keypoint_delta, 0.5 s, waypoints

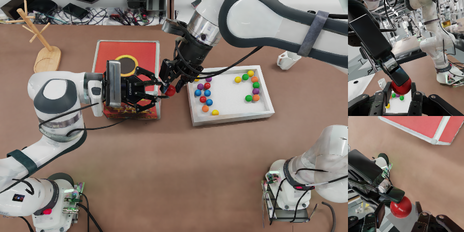R 2 544 314, -43 81 -39, 75 56 35, 52. L -18 555 314, 98 20 10, 3 33 -94, 34. Camera 1027, 2 92 38, 100 -2 0

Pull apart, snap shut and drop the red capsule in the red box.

R543494506463463513439479506 L500500500500488531502511467
